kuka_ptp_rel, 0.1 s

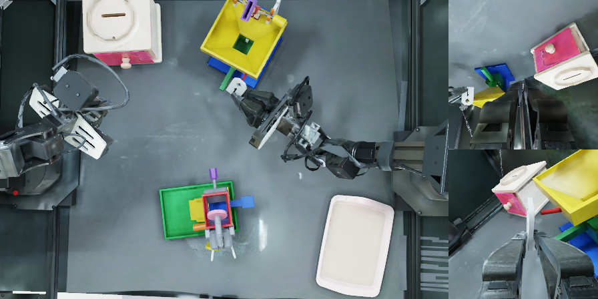R joints -7 21 46 32 -66 15, 157 -8 120, 58 81 -8, 70 -54 -46, 4. L joints 4 -38 49 35 59 -59, 122 245 202, 51 -35 -79, 63 78 6, 0. Camera 6 -4 876, 5 3 -100, 1 -100 -3

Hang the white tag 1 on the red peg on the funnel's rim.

R: PTP_REL {A1 0.01, A2 0.03, A3 0.07, A4 0.00, A5 -0.06, A6 0.06}
R: GRIP(0.0)
L: GRIP(0.6)
